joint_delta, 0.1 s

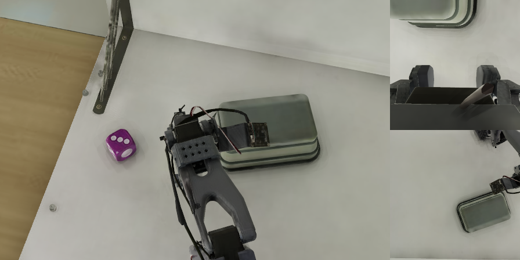R joints -30 -27 29 68 83, 174 102 53, 29 14 -95, -88 -34 -32, 55. Camera -202 -15 852, 47 12 -88, 24 -97 -1

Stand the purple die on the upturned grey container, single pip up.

R448475538432226504
